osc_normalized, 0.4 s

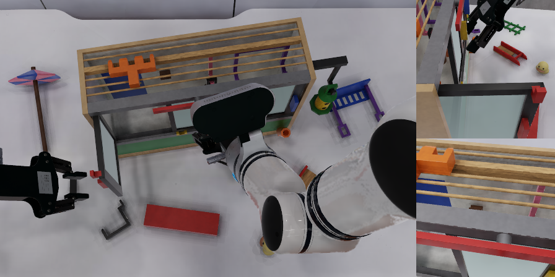R 396 -17 165, 58 22 -78, 35 -94 0, 53. L 298 201 178, 10 -66 -74, -99 -15 0, 26. Camera 156 4 868, 30 0 -96, -1 -100 0

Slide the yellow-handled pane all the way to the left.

[-0.026, 0.119, -0.002, 0.000, 0.000, 0.086, -0.99, 0.000, 0.000, 0.000, 0.000, 0.000, 0.000, 0.06]
